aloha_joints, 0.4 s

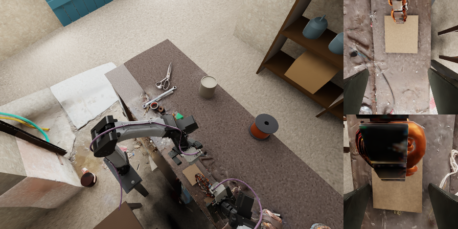R joints 26 92 41 -16 -32 -52, 240 -121 11, 6 62 -78, 100 -10 0, 85. L joints -22 88 64 -48 39 69, 262 114 125, -2 -67 -74, -99 11 -7, 86. Camera 33 -31 972, 34 38 -86, 74 -67 0
[-0.389, 1.544, 1.125, -0.843, 0.680, 1.204, 0.99, 0.449, 1.613, 0.713, -0.281, -0.565, -0.910, 0.98]

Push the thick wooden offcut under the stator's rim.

[-0.389, 1.544, 1.125, -0.841, 0.680, 1.204, 1.00, 0.434, 1.479, 0.712, -0.316, -0.580, -0.922, 1.00]
